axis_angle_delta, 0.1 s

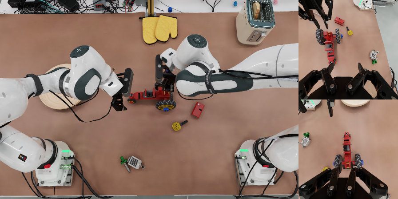R 317 -54 186, -2 26 -96, 100 2 -1, 36. L 223 130 215, -17 -34 -93, -98 11 14, 88. Camera -84 15 1045, 36 1 -93, -1 -100 -1

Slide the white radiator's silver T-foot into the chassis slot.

right position: 0.0 0.0 0.0; rotation: -0.54 0.60 0.59 0.1; gripper: 3.6
left position: -3.7 -0.3 -1.7; rotation: 0.90 -0.27 -0.33 10.2
